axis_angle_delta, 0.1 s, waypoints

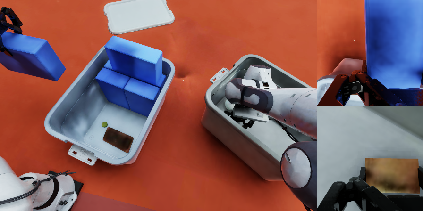R 530 -309 32, -46 -8 -89, -11 99 -4, 76. L 407 576 429, 1 0 -100, 100 6 1, 71. Camera 135 -38 855, 44 15 -89, 32 -95 0

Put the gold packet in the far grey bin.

right position: 0.0 0.0 -1.3; rotation: -0.83 -0.43 0.34 0.2; gripper: 3.5
left position: 0.0 0.0 0.0; rotation: 0.43 0.61 0.66 0.1; gripper: 3.2
